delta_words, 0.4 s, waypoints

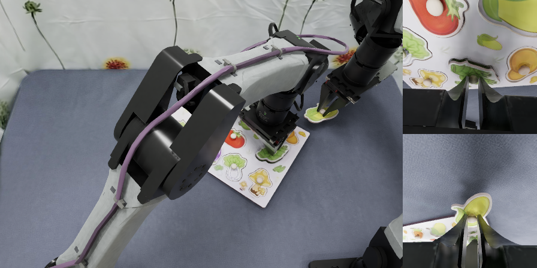R 308 528 381, 0 100 0, 56 0 -83, 13. L 177 549 290, 1 100 2, 73 -2 68, 13. Camera 584, 3 86 50, 100 -4 0

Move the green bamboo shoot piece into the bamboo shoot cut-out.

R right 0 tipaway 0 close 13 L left 1 down 7 near 1 tipaway 0 close 2
